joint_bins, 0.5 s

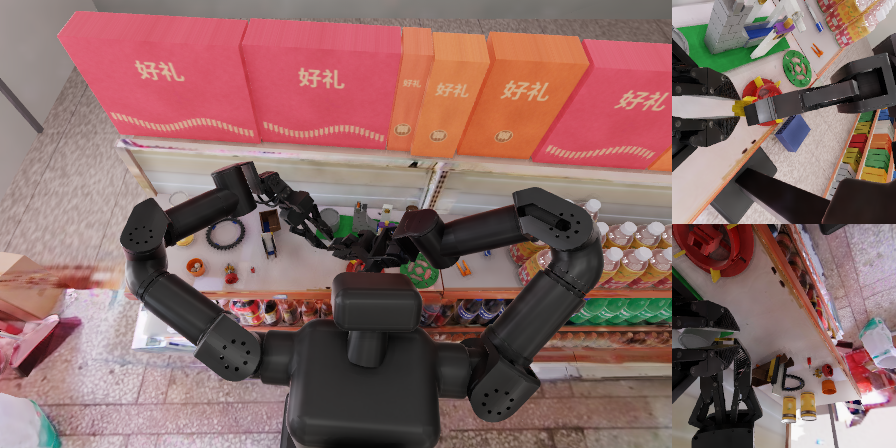R joints -143 -29 135 -140 -32 15 3, 346 80 121, 29 66 -69, 28 63 72, 18. L joints -110 60 -115 -105 45 -10 -67, 374 105 107, -27 -63 -73, -81 56 -18, 21. Camera -167 46 1088, 53 3 -85, 8 -100 1

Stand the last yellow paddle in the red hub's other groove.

130 129 128 131 128 126 128 0 128 128 128 128 128 128 128 25
